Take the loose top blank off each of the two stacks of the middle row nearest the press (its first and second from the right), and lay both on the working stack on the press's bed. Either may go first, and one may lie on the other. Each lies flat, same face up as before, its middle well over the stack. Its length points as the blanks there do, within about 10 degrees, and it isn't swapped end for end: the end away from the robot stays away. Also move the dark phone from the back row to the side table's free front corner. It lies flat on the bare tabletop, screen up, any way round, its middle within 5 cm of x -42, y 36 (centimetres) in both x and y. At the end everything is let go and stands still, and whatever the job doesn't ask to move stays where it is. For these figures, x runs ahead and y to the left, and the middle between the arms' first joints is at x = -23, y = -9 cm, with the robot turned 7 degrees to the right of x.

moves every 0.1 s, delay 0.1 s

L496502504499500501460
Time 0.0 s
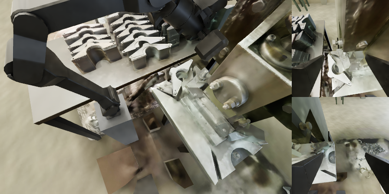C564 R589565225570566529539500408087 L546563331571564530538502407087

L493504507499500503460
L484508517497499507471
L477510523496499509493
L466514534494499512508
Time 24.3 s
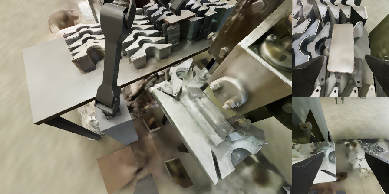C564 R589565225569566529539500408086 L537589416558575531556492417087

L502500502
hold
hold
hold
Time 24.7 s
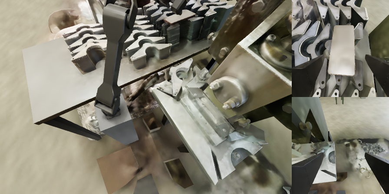C564 R589565225569566529539500408086 L538589417558575531556491417087

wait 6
L503503502500501499500
L506506505
L515513511499502499500
L522518515499503498500
L521519513
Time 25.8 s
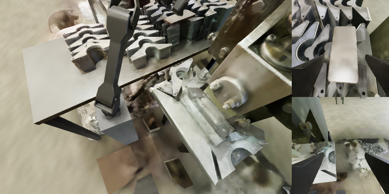C564 R589565225569566529539500408086 L542593420559575530554490416087

L517519509
L511515505
L507511502
L503505500
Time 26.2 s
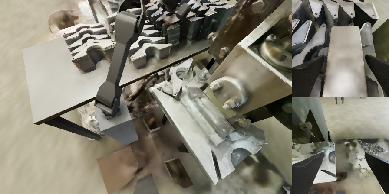C564 R589565225569566529539500408086 L548600423561574528553489416087

hold
L500500500500501500460
L501499500500501500460
L500500500500500500460
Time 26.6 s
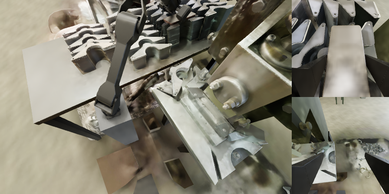C564 R589565225569566529539500408086 L548601423560574528553489416073

L500500500500500500460
L500500500500500500460
L500499500500500500460
hold
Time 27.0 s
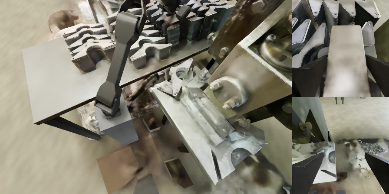C564 R589565225569566529539500408086 L548601423560574528553489416072

L499496500
L499491499502500500490
L493482497503498500490
L486473496504496500490
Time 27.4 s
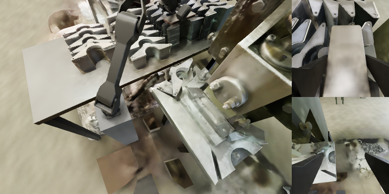C564 R589565225569566529539500408086 L547600423560575529553490416072

L479474495503495501490
L474478494501495502490
L479486495500496502490
L487491497
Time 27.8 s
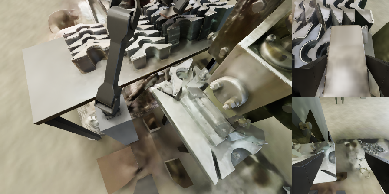C564 R589565225569566529539500408086 L539590421557575535558493419072

L495496499
L498498499
hold
hold
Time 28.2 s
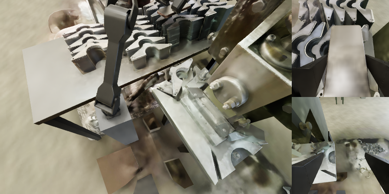C564 R589565225569566529539500408086 L537589420556575535559494420072

L501498500
L501498500
L500498501
L500499501
hold
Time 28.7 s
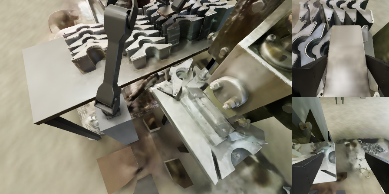C564 R589565225569566529539500408086 L537588420556575536559494420072

hold
hold
hold
L494500499501498500490
L489500497501497500490
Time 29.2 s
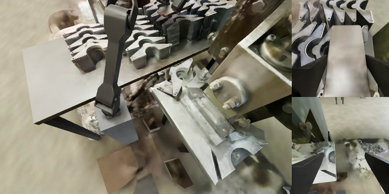C564 R589565225569566529539500408086 L537589420556575536559494420072

L476500493500494501490
L465498491500491501490
L450499487500487502490
L440499484500484502490
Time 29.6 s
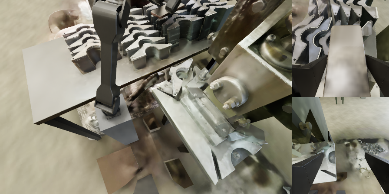C564 R589565225569566529539500408086 L526588417551575541567495426072

L431498480500482502490
L426497479501482502490
L426499476501481502490
L427500474500480502490
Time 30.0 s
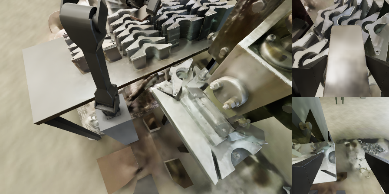C564 R589565225569566529539500408086 L498586409538576553583498444072

L428501472500479502490
L428501470500479501490
L429502467500478501490
L431503464500478501490
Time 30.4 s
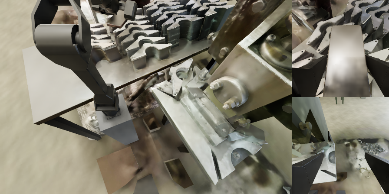C564 R589565225569566529539500408086 L469586397519576562595500470072

L433504461499477501490
L434505459499477501490
L434505458500476501490
L435506457500477501490
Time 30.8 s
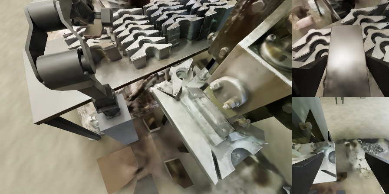C564 R589565225569566529539500408086 L442587381497577564600501502072

L437508455500476501490
L439509453499476501490
L444513449499475501490
L448516447500474501490
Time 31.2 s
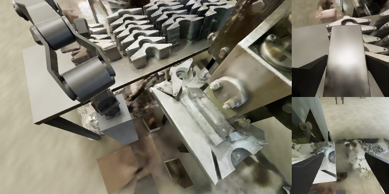C564 R589565225569566529539500408086 L417590363475577559593503536072

L455521444499474501490
L459524443499474501490
L465526441499474501490
L469527440499474501490
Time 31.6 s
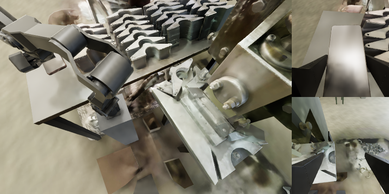C564 R589565225569566529539500408086 L400598340455577546575505566072

L474530447499477501490
L478532455500481500490
L487540472500488500490
L494546485500494500490
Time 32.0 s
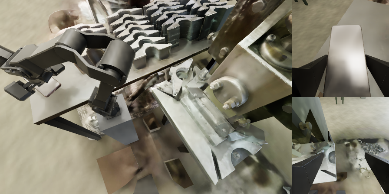C564 R589565225569566529539500408086 L390610320442576530552506585072

L499542496
L499535498
L500523500
L500514500
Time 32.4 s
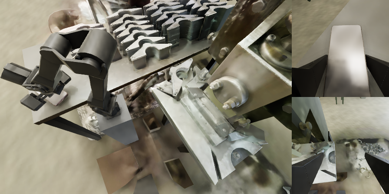C564 R589565225569566529539500408086 L389626318442576528549506587072

L500506500
L500503500
L500501499500499500515
L501501500499500500515
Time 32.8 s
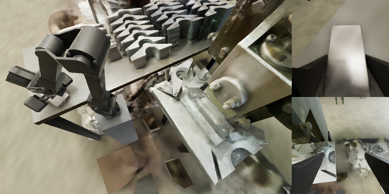C564 R589565225569566529539500408086 L389628318442576528549506587072

L501501500499500500515
L500500500
hold
hold
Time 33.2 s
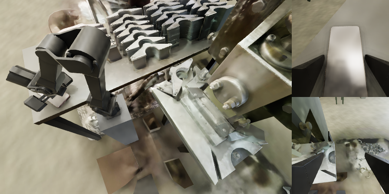C564 R589565225569566529539500408086 L389628319441576528549506587086

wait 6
L500496500
L500491499
L503480498
L505471497
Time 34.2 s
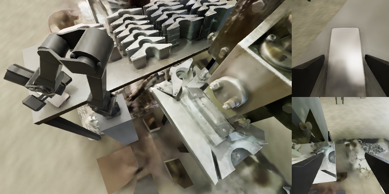C564 R589565225569566529539500408086 L389625318441576528549506587086

L507466495
L510468494
L509477496
L506485498
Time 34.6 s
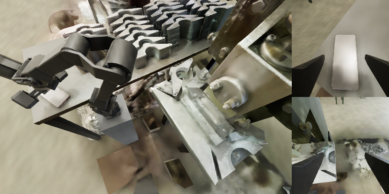C564 R589565225569566529539500408086 L392613316441576527549506587086

L502494499
L501498500
hold
hold
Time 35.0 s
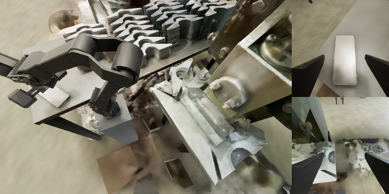C564 R589565225569566529539500408086 L393610316441576527549506587086

hold
hold
hold
hold
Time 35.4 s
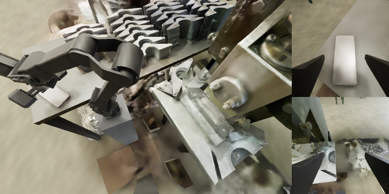C564 R589565225569566529539500408086 L394610316441576527549506587086

hold
hold
hold
hold
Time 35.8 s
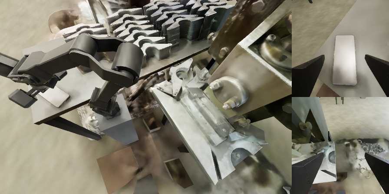C564 R589565225569566529539500408086 L394611316441576527549506587086

hold
hold
hold
hold
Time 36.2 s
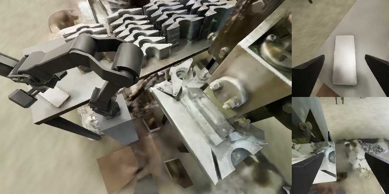C564 R589565225569566529539500408086 L394611316441576527549506587086

done
